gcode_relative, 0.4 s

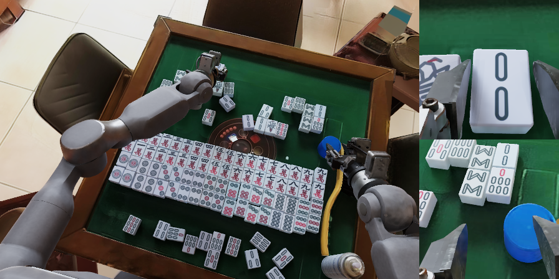R 577 -394 141, 72 19 -67, 26 -97 1, 45. L 853 23 6, 78 -5 -63, -7 -100 0, 41. Camera 148 -132 992, 38 10 -92, 26 -96 0

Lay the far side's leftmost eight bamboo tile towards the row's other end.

T1 G91 G1 X0.0 Y0.0 Z0.0 A0.0 B0.0 C0.0 S45.1
T2 G91 G1 X-1.1 Y-0.1 Z8.3 A0.0 B0.0 C0.0 S40.6
